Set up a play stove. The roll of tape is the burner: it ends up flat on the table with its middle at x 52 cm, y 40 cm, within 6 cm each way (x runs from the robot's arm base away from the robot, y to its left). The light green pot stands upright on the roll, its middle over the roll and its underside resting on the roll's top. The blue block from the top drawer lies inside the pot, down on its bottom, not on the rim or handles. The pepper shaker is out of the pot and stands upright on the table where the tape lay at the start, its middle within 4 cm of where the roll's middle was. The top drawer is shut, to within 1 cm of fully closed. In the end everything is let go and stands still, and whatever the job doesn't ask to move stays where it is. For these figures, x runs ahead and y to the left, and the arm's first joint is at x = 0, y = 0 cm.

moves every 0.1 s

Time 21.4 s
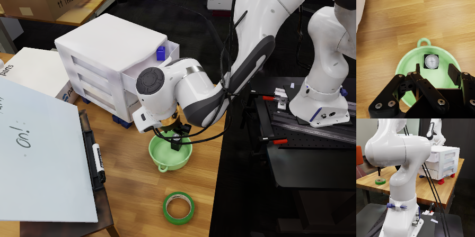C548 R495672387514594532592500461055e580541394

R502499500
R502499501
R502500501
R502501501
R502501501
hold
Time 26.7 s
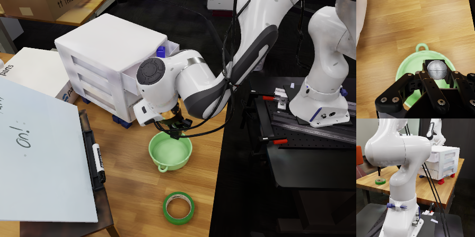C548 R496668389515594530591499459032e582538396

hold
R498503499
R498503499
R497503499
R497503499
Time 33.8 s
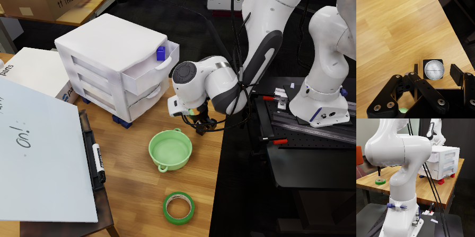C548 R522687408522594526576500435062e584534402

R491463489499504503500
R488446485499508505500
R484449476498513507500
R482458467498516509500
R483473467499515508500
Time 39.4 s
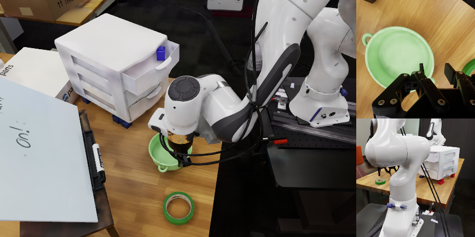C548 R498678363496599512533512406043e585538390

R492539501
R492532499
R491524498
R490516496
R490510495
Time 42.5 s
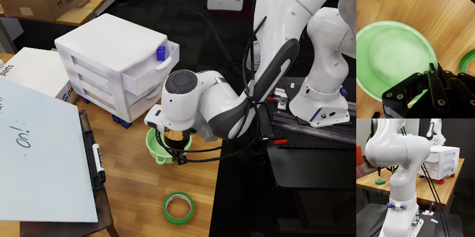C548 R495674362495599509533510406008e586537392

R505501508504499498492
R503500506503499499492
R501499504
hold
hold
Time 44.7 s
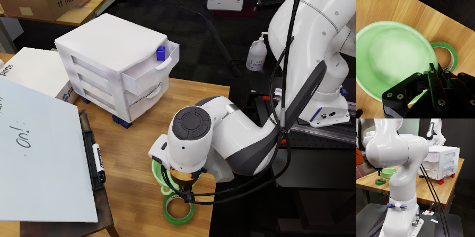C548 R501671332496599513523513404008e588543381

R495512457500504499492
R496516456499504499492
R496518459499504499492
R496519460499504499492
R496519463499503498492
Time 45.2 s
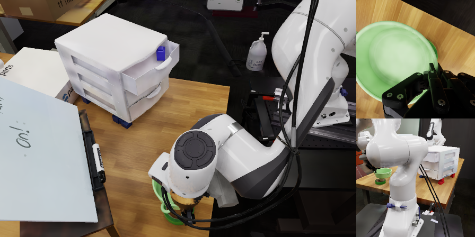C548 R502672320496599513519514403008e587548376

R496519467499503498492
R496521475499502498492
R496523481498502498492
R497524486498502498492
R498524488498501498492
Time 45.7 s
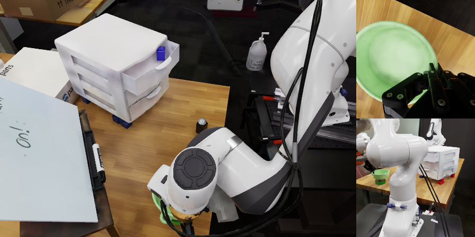C548 R501675314496599515517515403008e586553372

R499523488498501498492
R499523487497501498492
R499522487497501498492
R498519487497501498492
R498517488497501498492
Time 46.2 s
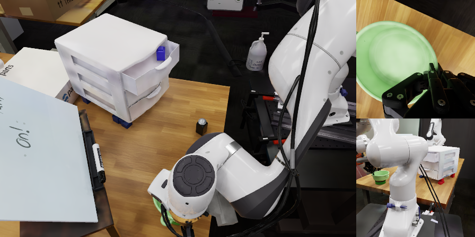C548 R502678314496599515517516403008e585555371

R498515488497501498536
R498514489496501498536
R499514489496501498534
R499514490497501498525
R499513491497501498516
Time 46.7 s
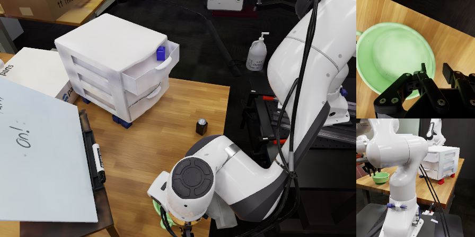C548 R502679313497599514517515403037e584557371

R498511494498500499506
R497506496
R497502498
R498499498
R500497499
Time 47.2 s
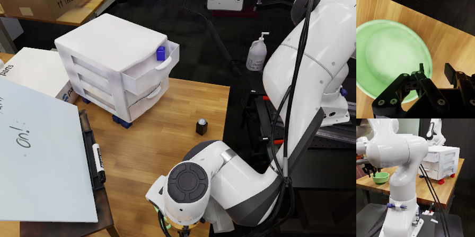C548 R501683311498599513516513402043e583560370

R501498500
R501498501
R502499502
R502499502
R502499502
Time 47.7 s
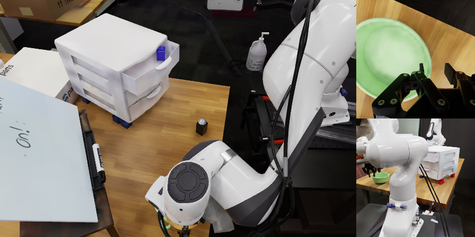C548 R501683311498599513517513402043e583559370

R502499502
R502499502
R502499502
R502499502
R502499502
R502498502
R502498501
R501498501
R501498500
hold
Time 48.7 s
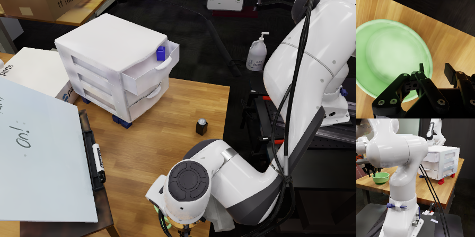C548 R501682311498599513517513402043e583558370

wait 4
R500489498500502501500
R500478497499504501500
R498457501499509503500
R497439506499514504500
R493433525500517504500
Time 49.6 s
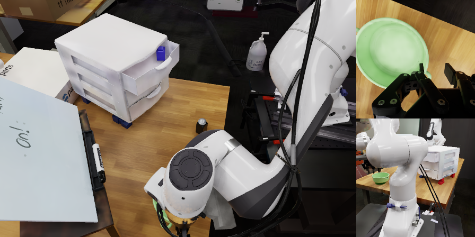C548 R499671310495599510511510401043e585553373

R491434542501518503500
R488443559501518503492
R485451568501518503492
R485457571501518503491
R484458571501518503500
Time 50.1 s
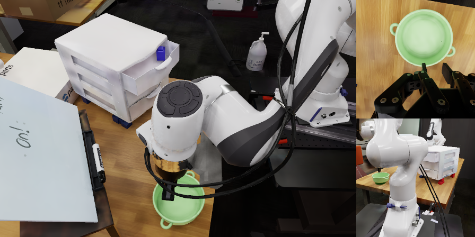C548 R491651329492599509491508401033e590540383

R483458569501517504494
R482457568501517505500
R481456567502517505492
R481456567502517505500
R480456567502517505493
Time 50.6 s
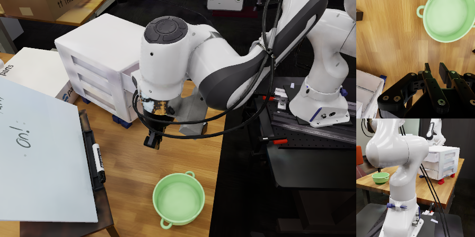C548 R484637350489599508473505404024e593532393

R480456567502517504500
R484461561502515504494
R487466555502513503500
R490470549503511503500
R494478536503509501500
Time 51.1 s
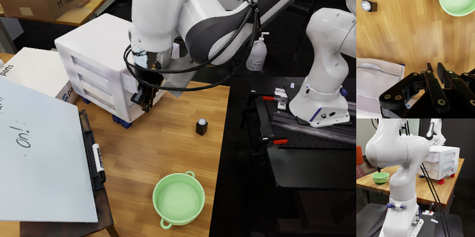C548 R476624373485599508458500409017e596526403

R495481537503508501495
R495481540504509501495
R495480547504509502500
R496483540504508501500
R498483542503507501500
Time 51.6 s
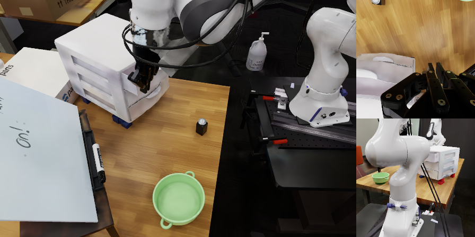C548 R474619385484598508452499412012e598525408

R500484544503506501500
R501484549503506501500
R501486541503505501500
R502488543503504501493
R503490544504502501493
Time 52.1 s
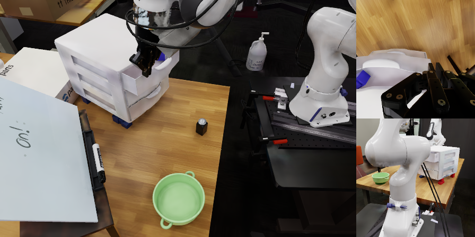C548 R475616400484598509445498416008e601522413

R504491550504502501494
R502491542503501501500
R503492541503500502500
R503493539503499502500
R503495538503499502490
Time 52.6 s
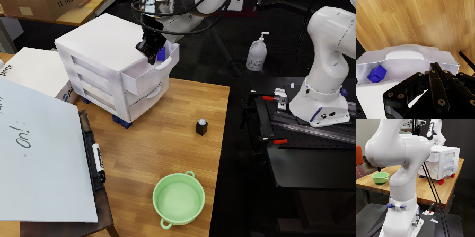C548 R477616414485598509444499417004e603521418

R502495535503499502495
R500494531504500502500
R499494526504500502500
R498493522504499502500
R497493520503499502500
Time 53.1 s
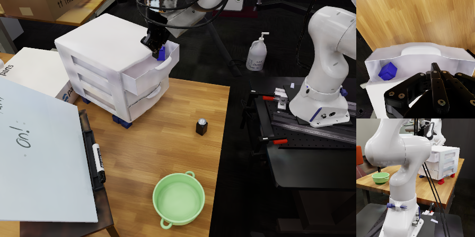C548 R479616422485598509444499417000e605520421

R497493519503499502500
R496493519504499502500
R496493518504500502500
R496493517504500502500
R495492515504500502500
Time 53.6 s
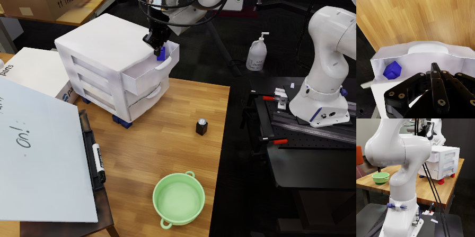C548 R480617425485598509444499417000e606520422

R495492513504499502500
R494492511504499502500
R494492510503499502500
R493492510503499502500
R493492510503500502500
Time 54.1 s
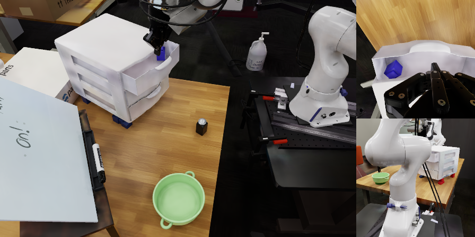C548 R480617427484598510444499417000e606520422

R494492509503500502500
R495494506
R496495503
R497497500
R498499500
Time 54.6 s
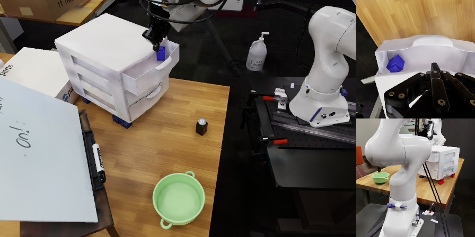C548 R479615429482598511445500416000e607519423

hold
hold
hold
hold
hold
hold
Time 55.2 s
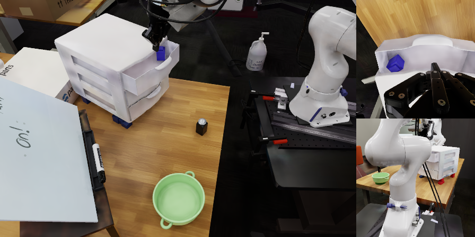C548 R479614429482598512444500417000e607519423

hold
hold
hold
hold
hold
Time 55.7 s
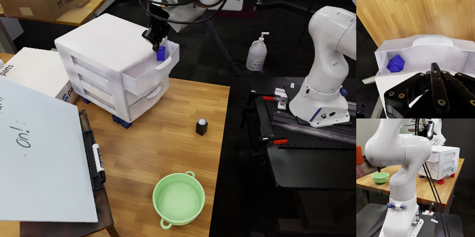C548 R479615429482598512444500417000e606520422

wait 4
R499508500
R498517502
R496530503
R494541505
R500538500
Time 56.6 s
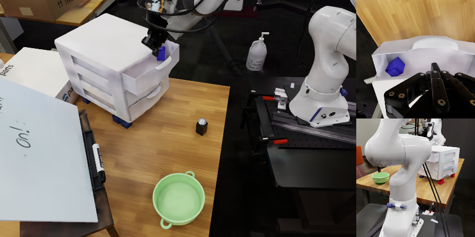C548 R478621429484598515444503417000e604521420

R507531494
R515518488497499502500
R520507483496500502500
R530501478496500503500
R539498473497499503500
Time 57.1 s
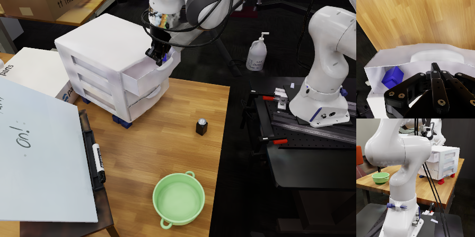C548 R481628427485598516443505418000e602521419

R536498476496499503500
R541498472496499503500
R544498471495499503500
R539499475496499503500
R542499472495498502500
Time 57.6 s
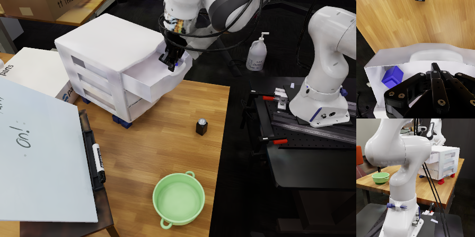C548 R492628420485598516443505418000e611518424

R545499471496498502500
R538499476496499502500
R535499479496499502500
R533500482496499502500
R524497489497503501500
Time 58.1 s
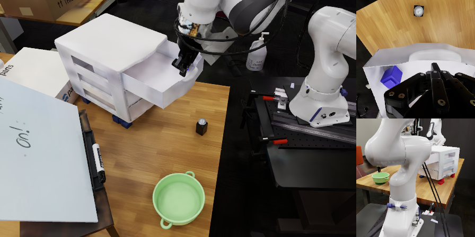C548 R502627412484598515443503418000e619517428

R516495494498507500500
R508491502499513498514
R503488508500519496506
R500488515501523495511
R498491520501525495500
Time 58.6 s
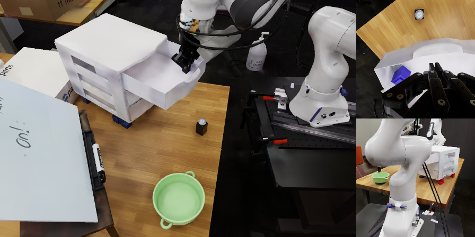C548 R504624415489598519428506430011e620517429

R497496523501526494514
R497500523501527494508
R497501522500528493514
R497501521500528493508
R496501521500528494514
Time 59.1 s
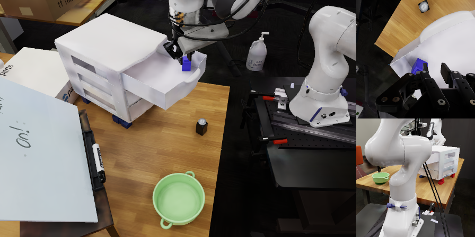C548 R504622424501597524411512455030e615518426

R496501519500526494508
R497502514499520495506
R497502510498517496507
R498502508498515496507
R499501507497513497506
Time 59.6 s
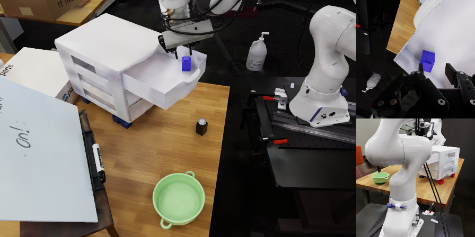C548 R503622432513596526403518481046e608519423

R499501506497512497500
R499502503497510498500
R500502503497510497500
R500502503497510497500
R500502502497509497500
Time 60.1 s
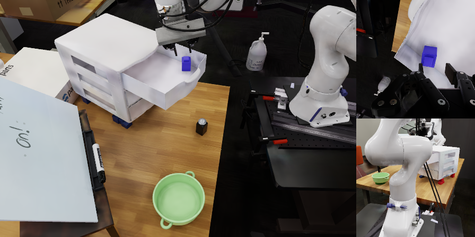C548 R503621436518595526402520493046e605520421

R499502500496507498500
R499502498496505499500
R500502496496503499500
R501502495496502499500
R501503495496502499500
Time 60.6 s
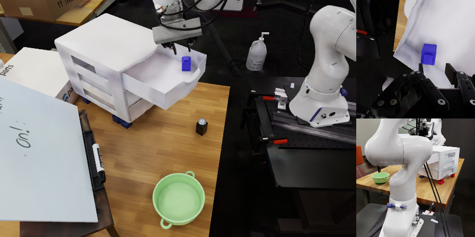C548 R502621437519595526402521497046e604521421

R501503495495501499500
R501502496496501500500
R500501498
hold
hold
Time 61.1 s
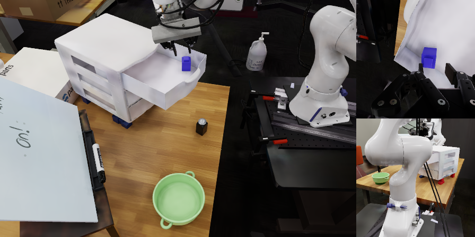C548 R502622435520595522402521499046e603521421

hold
hold
hold
hold
hold
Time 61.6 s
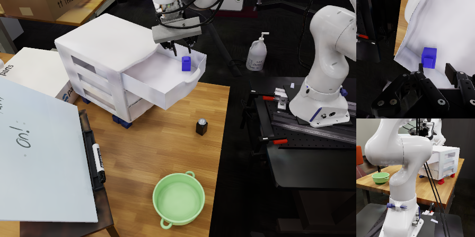C548 R503622435520595522402521498046e603521421

R503506500
R505512501
R508522502
R510531504
R509533504
R508532505
R506524503
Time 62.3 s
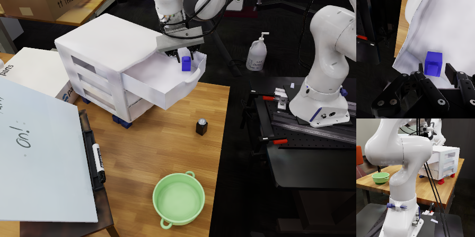C548 R505630437522595521403523498046e603521421

R504517502
R502511501
R501507500
R500505500
R500505500
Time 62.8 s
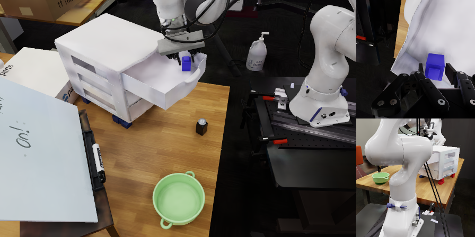C548 R506633437521595521403522497046e602521421

R500505500
R501504500
R502503500500500501460
R502500500501500500460
R501499500501500500460
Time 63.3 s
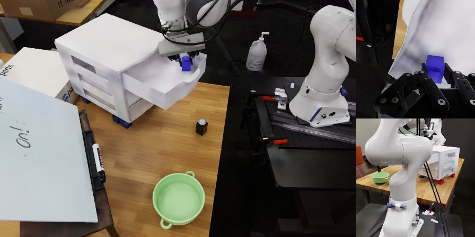C548 R506634437520596521402521497035e602521421

R501498500501500500464
R501498500501500500464
R501498500501500500464
R501498500
R501498500
R501498500
R501498500
R500489499
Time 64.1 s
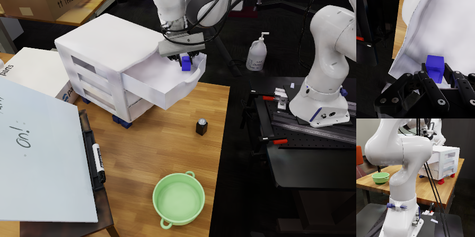C548 R506634437520596522402521497035e603521421

R499480498
R498461496
R496445494
R495437493
R494437493
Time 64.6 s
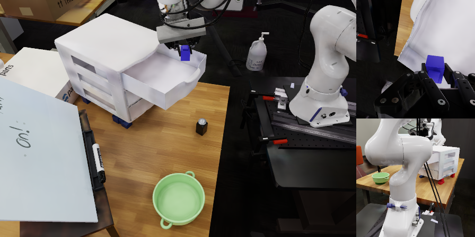C548 R505620436519596522402520497035e607520423

R496457496
R498476498
R499492499
R499499499501500497490
R499500499501500497490
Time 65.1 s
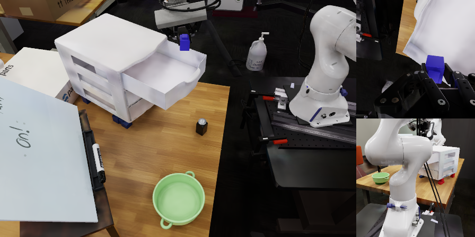C548 R504611435518596521402519497035e609519424

R499500499501500497490
R498500499
R496500499
R496500500
R497500500
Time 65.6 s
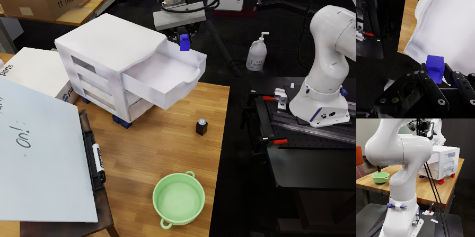C548 R504611435520595522402521498035e608519423

hold
hold
hold
hold
hold
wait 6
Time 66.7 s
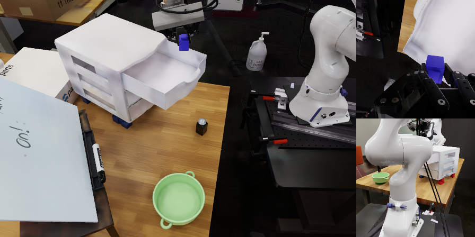C548 R503611435520595523402522497035e607520422

hold
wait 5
R501501500
R501502500
R501502488500497500490
R500502476499495501490
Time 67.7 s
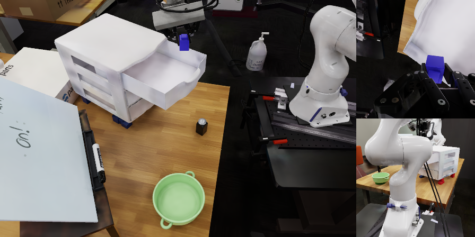C548 R504611435520595522402522497035e607519423

R498501462499492502490
R497500452499490503490
R496500448499488504490
R496501460499491504490
R495502461499491504490
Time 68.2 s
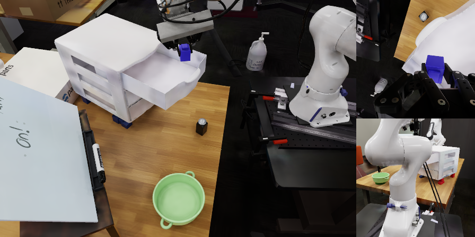C548 R504611418517596523403521484035e608519421

R494503460499491504490
R493503455499490505490
R493503460499491505490
R493504459498490505490
R493505457498490504490
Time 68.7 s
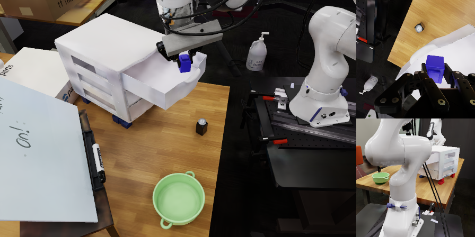C548 R503611404512597523405518473035e609519418

R492505453498489504490
R492505460499491504490
R491507459499490504490
R489509457499490504490
R488511452499489504490
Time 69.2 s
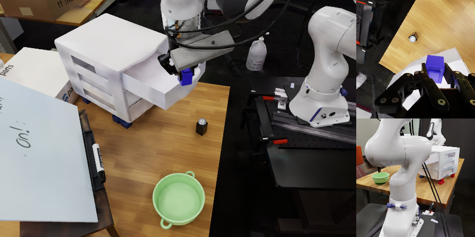C548 R504611390507597522409515462035e609519417

R488511459499491504490
R488514457499490503490
R487515456499489503490
R486517451499488504490
R486515458499490503490
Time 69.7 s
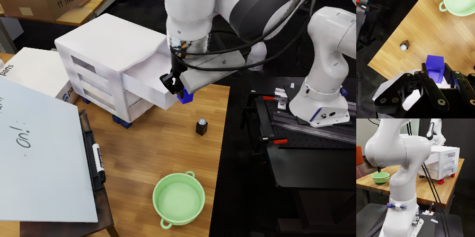C548 R504615374500598521415511449035e608520413

R486520458499490503490
R486524458499490503490
R486529455499489504490
R487526461499491503490
R488530461499490503490
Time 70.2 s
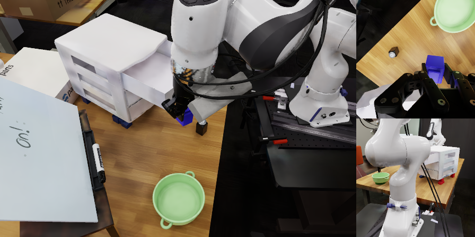C548 R503622361496598520421509439035e605522408

R488532462499489503490
R488536459499488504490
R489532465499490503490
R490535466499490503490
R490537467499489504490
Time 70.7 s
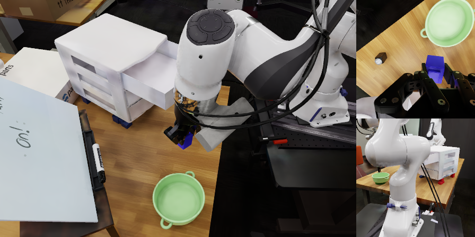C548 R503632349491598517428506430035e601525402

R489540465499488504490
R491536471500490504490
R492540473500490504490
R491543475500491504490
R491547476500490504490
